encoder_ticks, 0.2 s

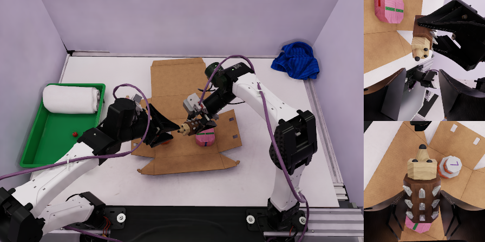R joints 30 109 100 -76 -53 -95, 270 -22 175, -36 72 -59, 84 53 13, 46. L joints -36 61 46 -16 18 -73, 228 47 215, 52 -71 -48, 18 -46 87, 49. Camera -178 9 943, 52 1 -85, 1 -100 0
2390,3291,3181,1180,1449,970,46,1643,2742,2573,1871,2249,1213,49

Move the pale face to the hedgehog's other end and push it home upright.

2390,3291,3181,1180,1449,971,2,1625,2766,2553,1930,2227,1212,65
